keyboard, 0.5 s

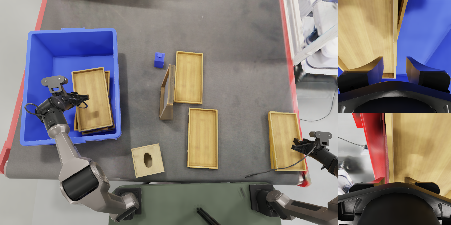R 700 913 114, -1 87 49, -100 -2 1, 35. L -333 822 269, -9 88 46, -98 1 -22, 35. Camera 952, 8 96 25, 100 -8 0

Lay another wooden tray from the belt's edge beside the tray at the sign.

R> s1 x35
